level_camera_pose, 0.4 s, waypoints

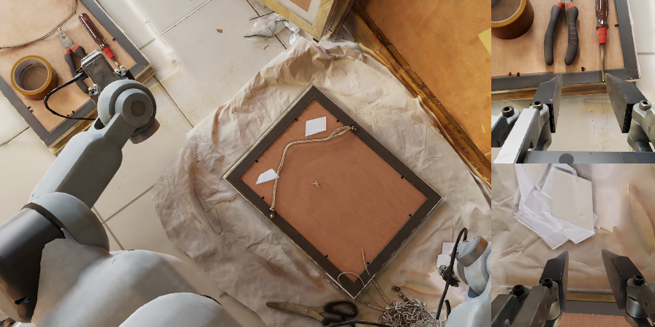R 440 1262 14, 7 100 6, -65 9 -75, 32. L -298 1167 401, -34 82 46, 80 -1 60, 39. Camera 1329, 0 98 18, 100 0 0
R610815254507600506435509425032 L425792350466582546580499560039

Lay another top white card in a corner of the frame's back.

R620816249506600505432508427032 L425792350466582546580500560040
